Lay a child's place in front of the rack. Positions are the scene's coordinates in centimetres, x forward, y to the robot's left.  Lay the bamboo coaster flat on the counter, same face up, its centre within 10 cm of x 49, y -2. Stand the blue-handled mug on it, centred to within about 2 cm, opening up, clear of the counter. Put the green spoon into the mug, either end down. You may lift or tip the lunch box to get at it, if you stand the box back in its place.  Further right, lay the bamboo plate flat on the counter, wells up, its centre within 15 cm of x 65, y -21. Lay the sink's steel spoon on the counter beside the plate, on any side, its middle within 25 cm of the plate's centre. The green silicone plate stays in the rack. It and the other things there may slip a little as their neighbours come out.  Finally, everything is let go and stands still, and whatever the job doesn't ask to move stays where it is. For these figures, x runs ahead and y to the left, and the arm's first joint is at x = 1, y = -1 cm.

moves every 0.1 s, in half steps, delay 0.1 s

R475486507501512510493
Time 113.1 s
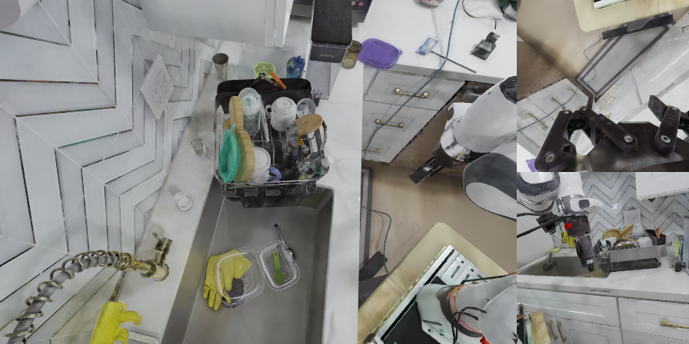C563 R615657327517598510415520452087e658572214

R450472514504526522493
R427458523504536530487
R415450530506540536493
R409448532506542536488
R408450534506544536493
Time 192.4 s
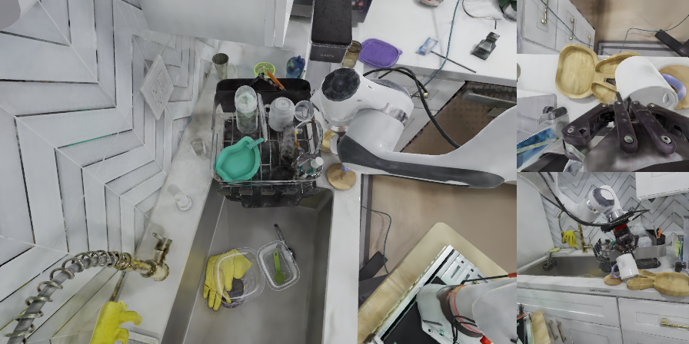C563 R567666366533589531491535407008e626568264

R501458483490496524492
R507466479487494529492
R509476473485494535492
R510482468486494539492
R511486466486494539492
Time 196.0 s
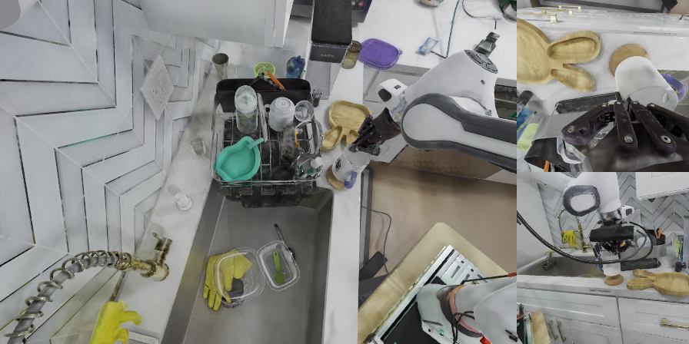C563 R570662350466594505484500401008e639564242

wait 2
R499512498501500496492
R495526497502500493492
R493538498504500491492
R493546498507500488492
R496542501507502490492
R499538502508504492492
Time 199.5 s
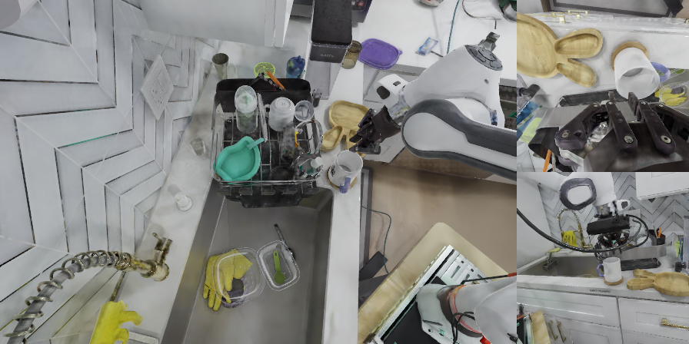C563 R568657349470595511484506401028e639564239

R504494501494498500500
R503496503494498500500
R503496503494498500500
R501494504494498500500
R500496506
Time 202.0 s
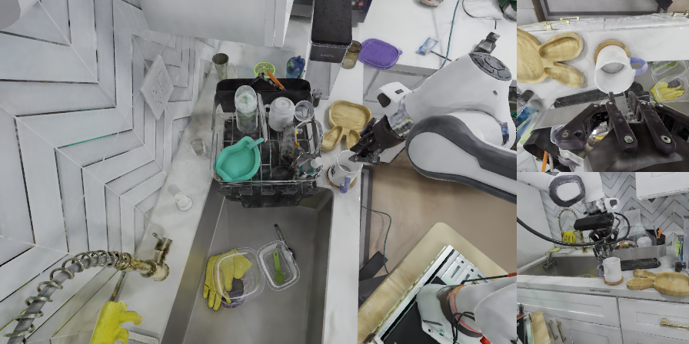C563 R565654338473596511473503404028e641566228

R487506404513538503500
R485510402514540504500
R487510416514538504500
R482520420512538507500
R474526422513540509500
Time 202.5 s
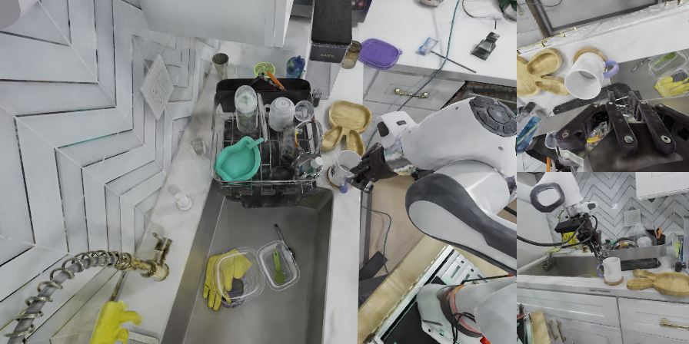C563 R562655321478596520454508411028e644571212

R473530433512536511500
R468538436513536511500
R462544440512536513500
R461546444512536513500
R456552448512536513500
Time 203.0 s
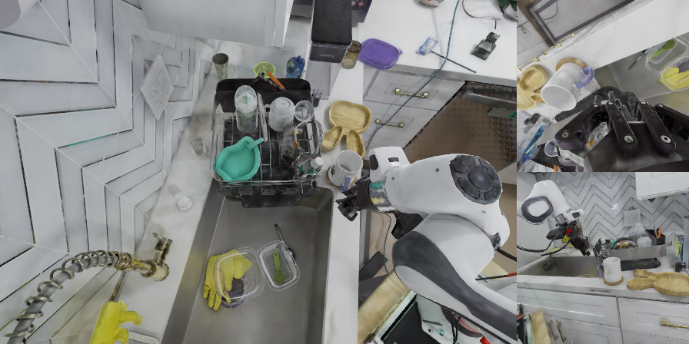C563 R555661308482594529437511423028e644576202

R453556453512536513500
R451560458512536513500
R466542476510526512500
R465546485510526512500
R457550487508528514500
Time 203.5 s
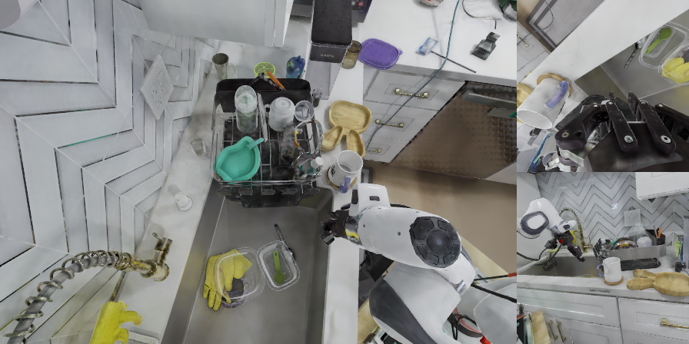C563 R547671298484592537424513436028e640580197

R447562482508532514500
R456550485506526513500
R449552487504526513500
R441554490502528514500
R434562487500530515500
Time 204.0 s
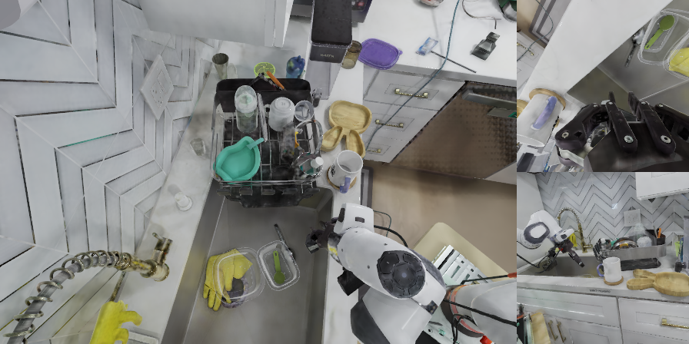C563 R541682295488589543415513449028e631582194

R431572492500534515500
R431576497498536515500e398530506
R436568501498532515500
R437568512497534513500
R439568521497534513500
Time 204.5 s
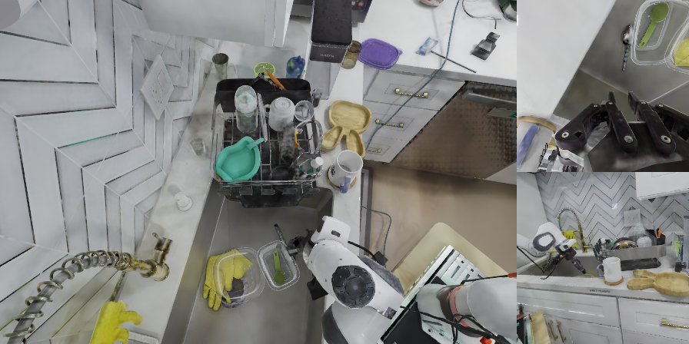C563 R533696294494589545406511467028e615587195

R444562524499532513500
R449564531499534511500
R450566535499534511500
R450568537499534511500
R458550528500526508500
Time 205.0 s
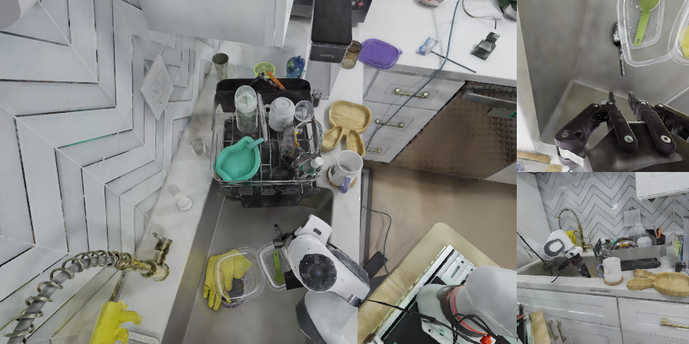C563 R527710298500591542401507485028e599592200

R461544525500522506500
R464538519500520506500
R464536512500520506500
R466532512500518506500
R468528511502516506500
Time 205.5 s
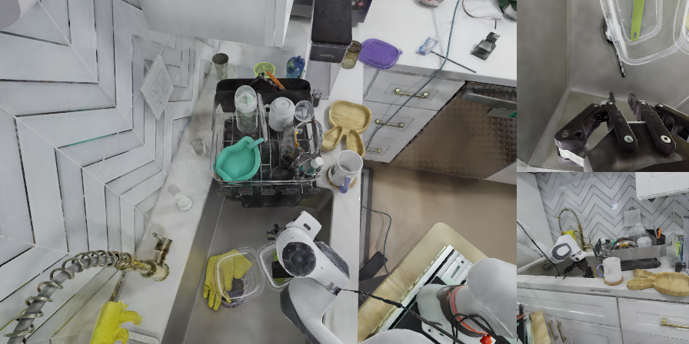C563 R524719303504592540400506497028e589598204

R469522509502514506500
R471520506502512506500
R471518506500512506500
R473516506500512506500
R473516506500512506500
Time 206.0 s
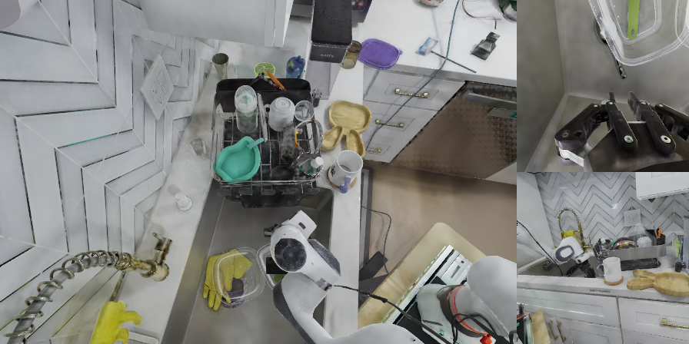C563 R523723305507592539400506503028e585602205

R474510503502510506500
R475506499502506506500
R476502496502506506500
R477500494502504506500
R478500496502504506500
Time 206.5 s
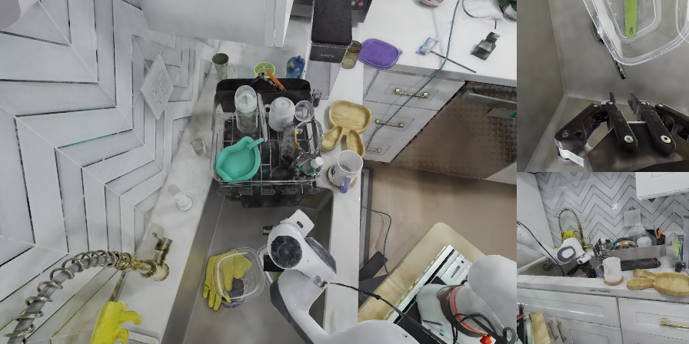C563 R522725306508592539400506506028e583604206

R478500496502504506500
R482500497502504506500
R489500497
R496500499
hold
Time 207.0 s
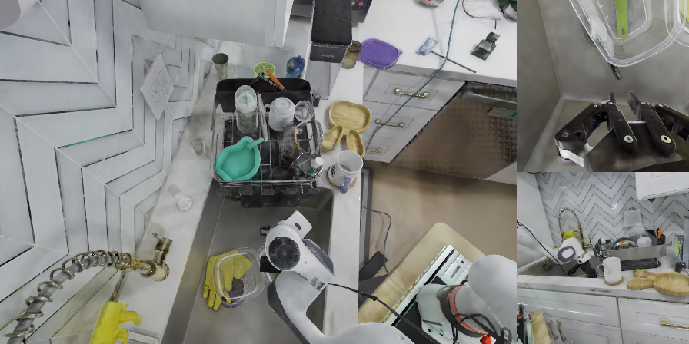C563 R519725306506592539400503508028e583605206

hold
hold
hold
R501528502498508501508
R501558504499516502508
R502554506498514501506
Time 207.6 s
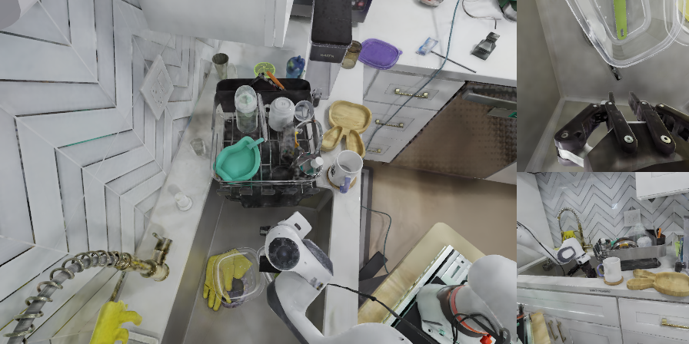C563 R519726305506592538401503510032e582607206

R502566514500516500505
R499570519501518502505
R494556516501514502505
R492554523501510502500
R491546526501506502500
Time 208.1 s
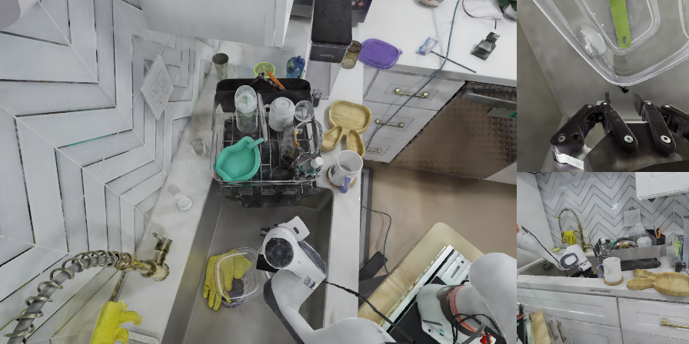C563 R521738306510593536402503520041e577613208

R488540524
R488536524
R486528523
R485524521
R485518521
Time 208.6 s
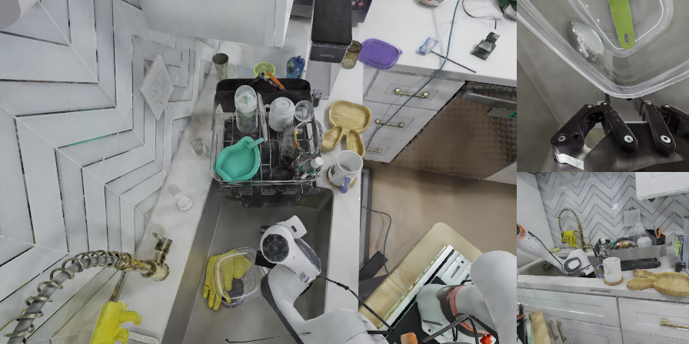C563 R521746309512593535403504524041e573619211

R484512517
R485510515
R485510515
R485512515
R485510515
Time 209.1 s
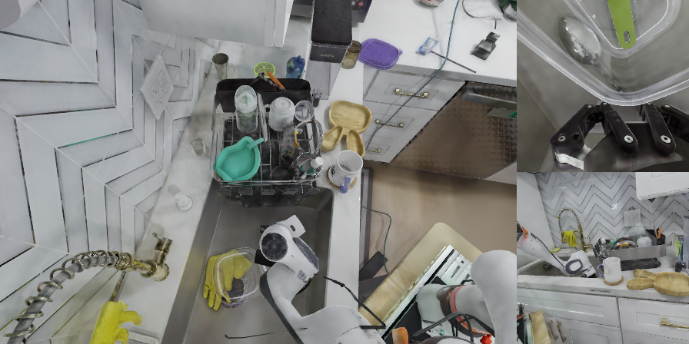C563 R521749310512593535403504524041e571621212

R487506512
R489504512
R488504510
R488504510e495510504
R488504510
R492504508
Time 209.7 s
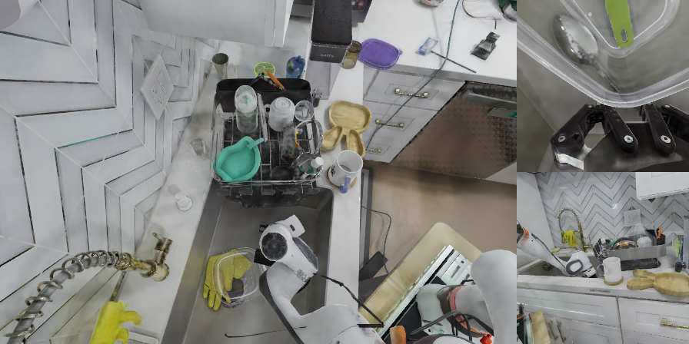C563 R520749311511593535403503524041e571622212

R494504508
R494504508
R494504508
R494504508
R496504507
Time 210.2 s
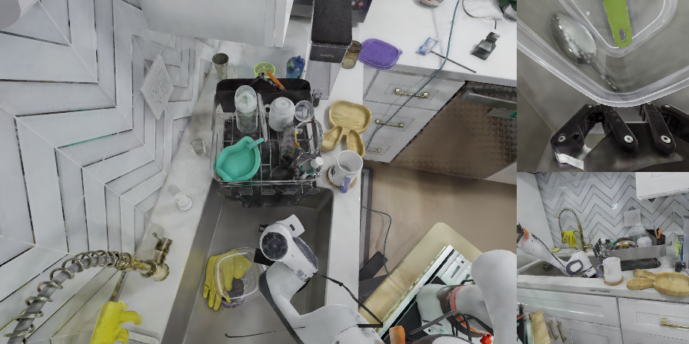C563 R520749311511593536403502524041e571622212

R497504505
R501504502
R501504502
R500504500
R502504499
R502504499
R502504499
R502504499
R502504499
R502504499
R513502496496506499500
R525500493493510498500
R538498494491512496493
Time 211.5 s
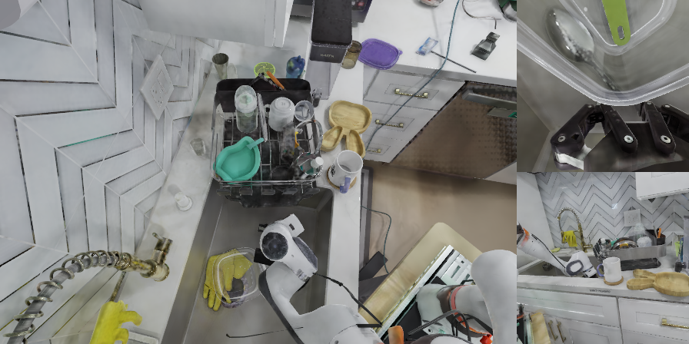C563 R519749312510593536403501523041e571623212

R550498494490512494493
R562498493490512493491
R500500500500500500500
hold
R497500497
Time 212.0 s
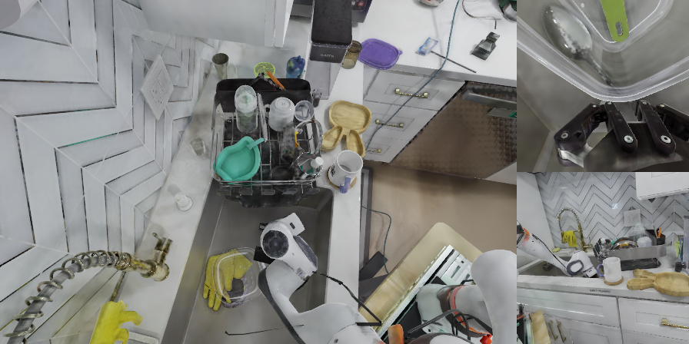C563 R519749313509593536403500524030e570623213

R497500497
R499500496
R499498496
R501496496
R510496491497504497500
R517498487492508494500
R529498486492508494500
R540496487492510492500
R552496485492510492500
R562496485489512491500
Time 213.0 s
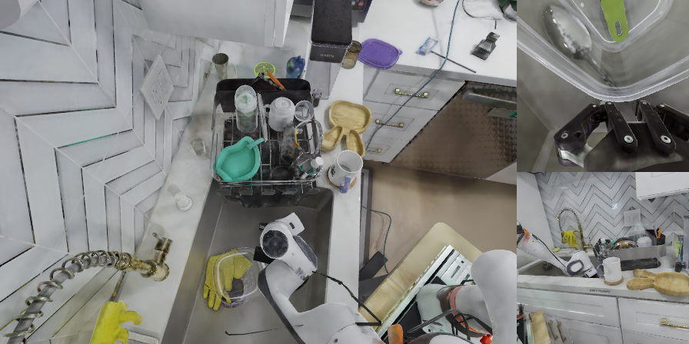C563 R519749313510593536403501524030e570623213

R572496484489510491500
R580496482488510489500
R583496479486508487500
R584496474484504488500
R578498466480502489500
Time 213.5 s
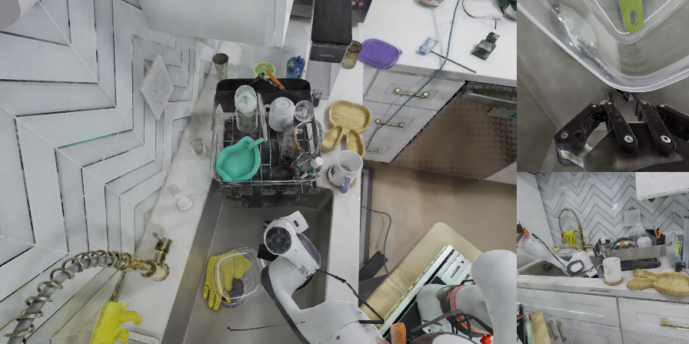C563 R524749314512593535403503526030e571622213

R572498459476500490500
R556500449473498493500
R542500444472496497500
R534500443473496499500
R531500448477500500500
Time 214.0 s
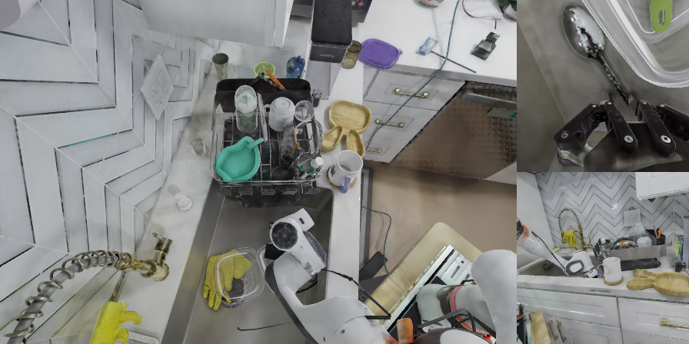C563 R530749312514594530403508522030e571618215

R527500447477500500500
R524500443477498500500
R521500442475498501500
R521500442475498501500
R520500446477500500500
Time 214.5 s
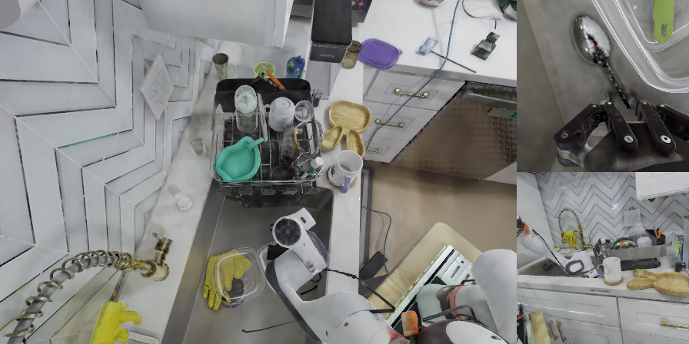C563 R530749310513596524402508519030e572615217

R520498453481500499500
R520498455483502499500
R522498459485502498500
R522498461487502499469
R522498461487502499469
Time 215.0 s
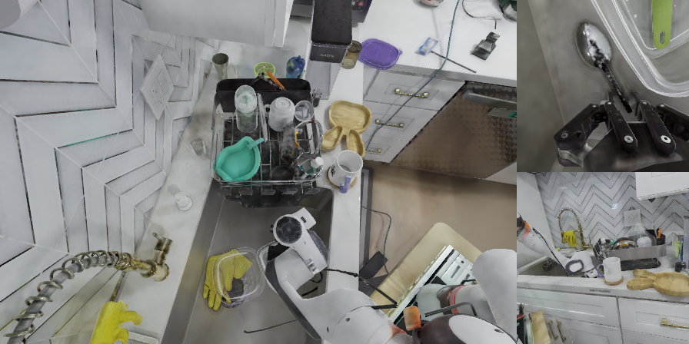C563 R530749308512597521402508517029e572613219

R523498462487502499472
R524498468489504497481
R523496477491504498490
R521496479491504498491
R519496480491502498491
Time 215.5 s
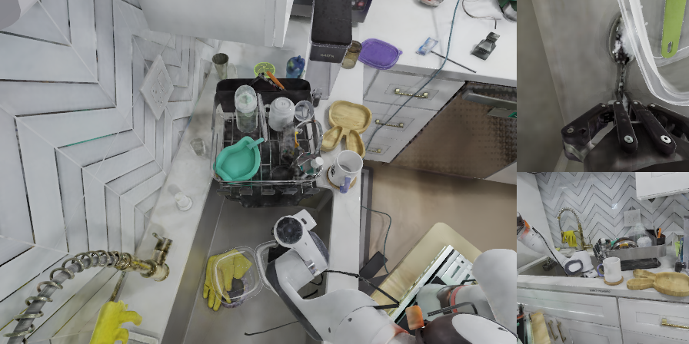C563 R530749305512597519402509517009e573611219

R518496482493502498491
R511496488e505492496
R505496495
hold
R497496503
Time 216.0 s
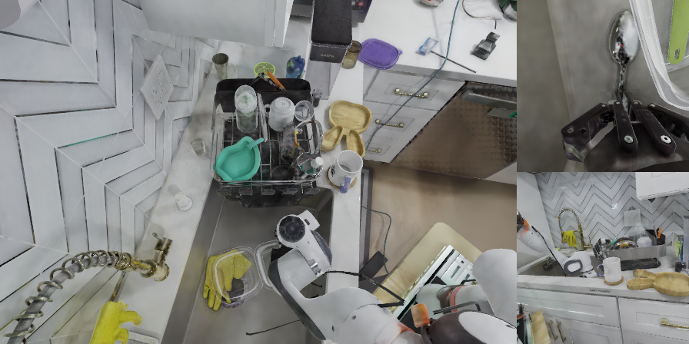C563 R533749303513598515402510518009e574609219

R497496505
R497496505
R497496505
R497496505
R495496505
R496496507
R496496509
R498498509
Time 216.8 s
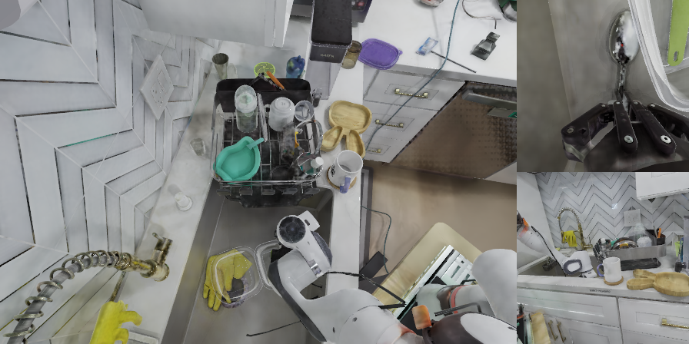C563 R533749302513598515402510518009e574609219

R500500506
R499502504
R499502504
R499502502
hold
hold
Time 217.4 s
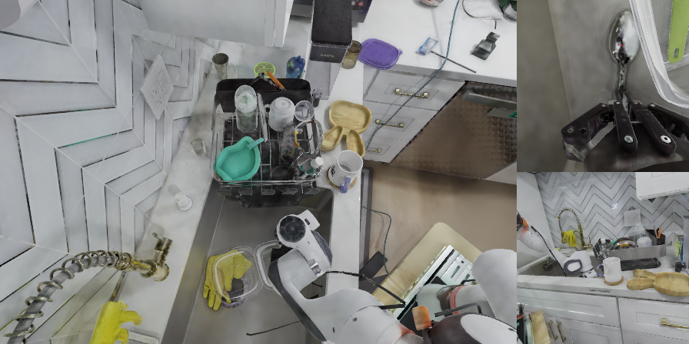C563 R533749303513598515402510518009e574609219

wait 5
R499494504502500501491
R503488510506502500491
R506478513510500499491
R510472514512500499491
R518468512513498496491
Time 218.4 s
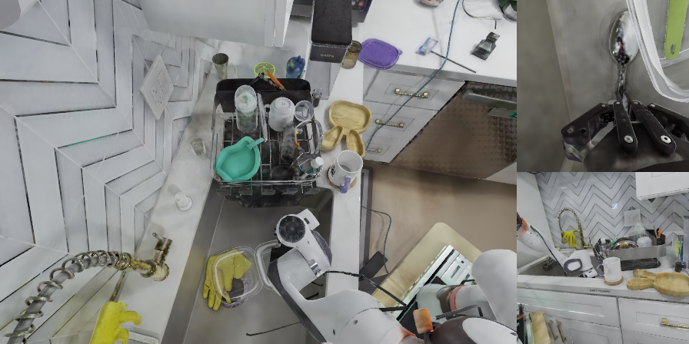C563 R532747304512598518402509517009e574610217

R526464511515498494491
R532456512519496493491
R535452513519494493491
R532446510519494493491
R529444508519496493491
